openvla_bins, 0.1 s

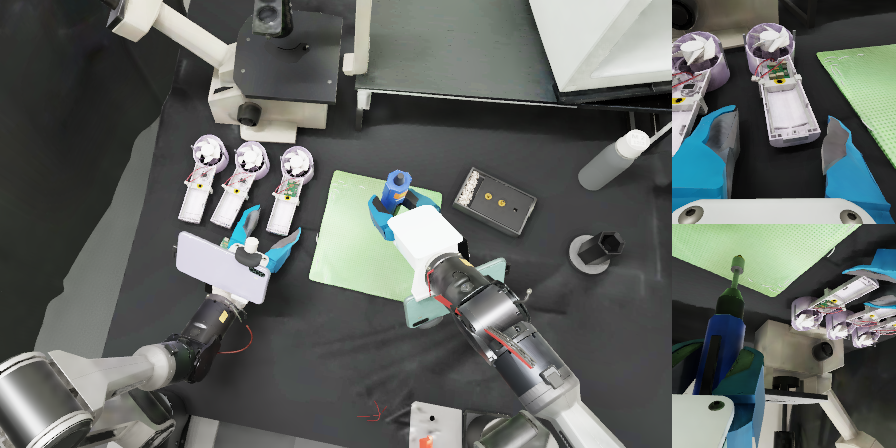R 83 -38 762, -30 -40 87, -91 40 -13, 31. L -110 -3 914, 39 -65 65, 91 40 -14, 63. Camera 881, 0 -33 -94

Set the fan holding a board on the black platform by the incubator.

128 128 128 128 128 128 0 128 128 128 128 128 128 120
